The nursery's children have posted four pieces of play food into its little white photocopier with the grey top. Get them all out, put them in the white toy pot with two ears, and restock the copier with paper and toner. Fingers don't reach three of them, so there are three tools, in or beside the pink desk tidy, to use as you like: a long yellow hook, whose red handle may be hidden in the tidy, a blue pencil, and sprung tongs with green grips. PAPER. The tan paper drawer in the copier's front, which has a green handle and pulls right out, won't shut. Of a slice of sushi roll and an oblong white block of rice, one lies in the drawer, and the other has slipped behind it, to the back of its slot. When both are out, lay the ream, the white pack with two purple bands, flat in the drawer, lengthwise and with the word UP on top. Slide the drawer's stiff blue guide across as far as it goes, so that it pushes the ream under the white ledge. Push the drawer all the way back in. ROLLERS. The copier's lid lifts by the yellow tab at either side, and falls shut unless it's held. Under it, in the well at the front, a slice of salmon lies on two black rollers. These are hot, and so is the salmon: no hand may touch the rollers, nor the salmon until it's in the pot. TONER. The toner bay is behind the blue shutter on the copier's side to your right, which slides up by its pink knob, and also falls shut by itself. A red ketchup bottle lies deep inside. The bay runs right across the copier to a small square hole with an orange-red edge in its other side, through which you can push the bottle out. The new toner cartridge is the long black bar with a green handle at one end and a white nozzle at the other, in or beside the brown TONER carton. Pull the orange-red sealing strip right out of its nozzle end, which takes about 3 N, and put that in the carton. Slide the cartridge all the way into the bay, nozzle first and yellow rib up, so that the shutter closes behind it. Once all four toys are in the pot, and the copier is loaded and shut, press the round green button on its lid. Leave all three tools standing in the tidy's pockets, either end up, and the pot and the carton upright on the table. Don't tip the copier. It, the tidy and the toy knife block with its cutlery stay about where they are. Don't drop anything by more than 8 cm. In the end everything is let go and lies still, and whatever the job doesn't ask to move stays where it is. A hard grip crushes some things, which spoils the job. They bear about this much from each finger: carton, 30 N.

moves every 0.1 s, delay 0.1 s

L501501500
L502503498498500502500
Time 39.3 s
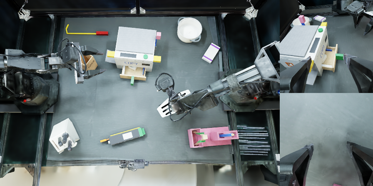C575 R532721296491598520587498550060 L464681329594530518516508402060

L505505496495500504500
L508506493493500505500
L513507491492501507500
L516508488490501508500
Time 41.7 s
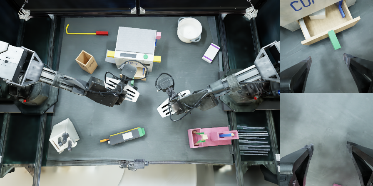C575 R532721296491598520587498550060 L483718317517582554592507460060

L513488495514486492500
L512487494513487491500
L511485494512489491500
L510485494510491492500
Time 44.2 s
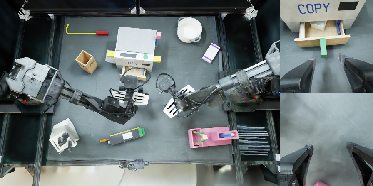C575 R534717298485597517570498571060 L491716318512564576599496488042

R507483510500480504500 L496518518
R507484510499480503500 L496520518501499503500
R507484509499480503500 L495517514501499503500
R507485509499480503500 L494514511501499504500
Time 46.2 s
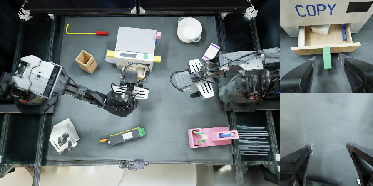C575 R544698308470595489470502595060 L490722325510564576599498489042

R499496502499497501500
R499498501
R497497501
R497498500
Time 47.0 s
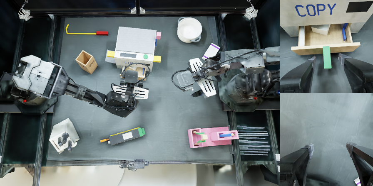C575 R544697308470595487466502594060 L490722325510564576599498489042

R498499500
hold
hold
hold
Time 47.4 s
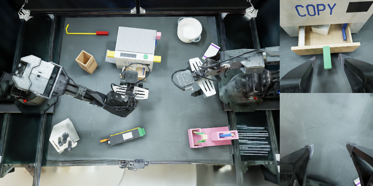C575 R544696309469594487467502594060 L490722325510564576599498489042

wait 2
L500499500501500500460
L500499500501500500460
L501499500500500500472
L501500500500500500489
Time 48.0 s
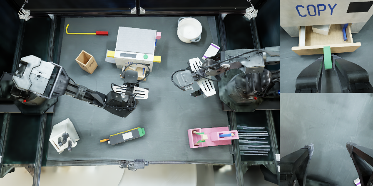C575 R544697309469594487467502594060 L490722325509564577599499489012

L500500500500500500489
L500500500500500500489
L499499488
L497500476500501500490
L497499467
L496499463
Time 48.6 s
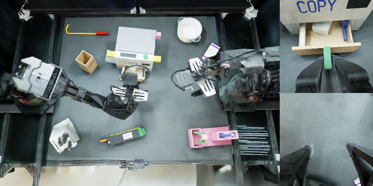C575 R544697309469594487467502594060 L489722321509563577599500489012

L497498464
L497498466
L498498467
L498498466
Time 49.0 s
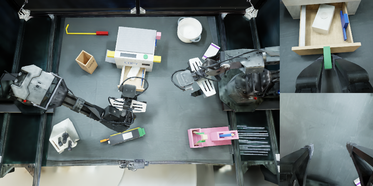C575 R544697309469594487467502594060 L487722310509563577599500488012

L502498469499502499490
L505497471499505499490
L515495476499511498490
L522494481499516499490
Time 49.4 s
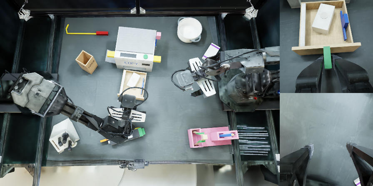C575 R544697309469594487467502594060 L488722300512563576599500484012

L530493485499520499490
L534492487499522498490
L536491486499524497490
L536489487499524497490
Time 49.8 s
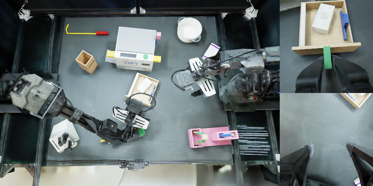C575 R544697309469594487467502594060 L497722295529564571592501461012

L535488489499524498490
L534486491499523498490
L524486496499515497490
L521487498498512497490
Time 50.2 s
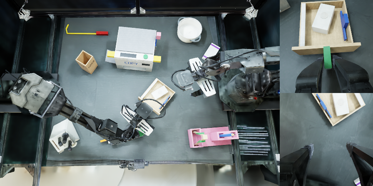C575 R544697309469594487467502594060 L507722290548564560577502436012

L521488497498512497490
L520487497499512497490
L516490498499509497490
L513493500499507498490
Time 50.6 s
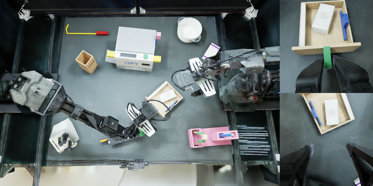C575 R544697309469594487467502594060 L513721288556564552567501426012

L510495500499505498490
L507497502499503498490
L505500502
L503502503
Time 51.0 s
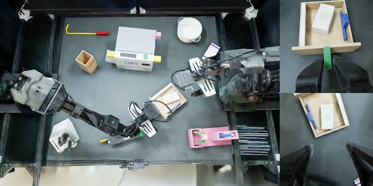C575 R544697309469594487467502594060 L516722288560564548562500422012

L502505503
L502503504
L502501504
L502498503
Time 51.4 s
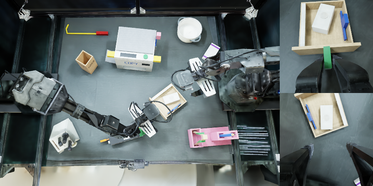C575 R544697309469594487467502594060 L516723287561563548562500421012

L502498504
L501499503
L501499503
L501499502
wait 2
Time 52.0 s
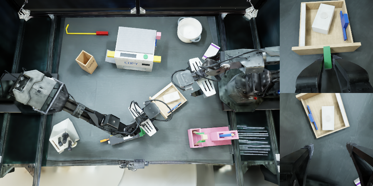C575 R544697309469594487467502594060 L516723288561564548562499422012

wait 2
R492512498501500498500 L500499499500500500523
R484525497502500495500 L500499499499500500523
R479533494502500494500 L501499499499500500517
R485522495501500496500
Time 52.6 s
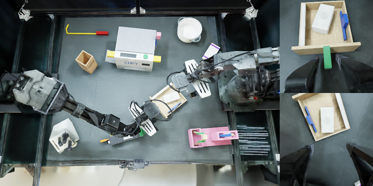C575 R541702308473596488467502594060 L516723288561564548562499422032

R484522495502500496500
R481527495502500495500
R478533494503500494500
R485521495502500497500
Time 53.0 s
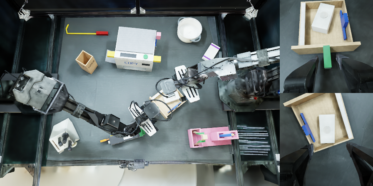C575 R535712307479597491468502595060 L516723288560564547563499422033

R492509496 L501498500
R497501498 L501498501
R498499499 L501498500
R499498499
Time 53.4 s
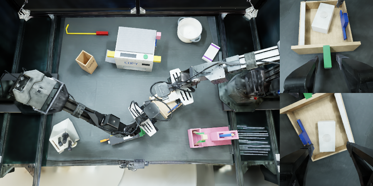C575 R532715306481598492468501595060 L516723288560564547562499422033

hold
R499499498
L491489493
L482479486
L478476482
L478478489504505506500
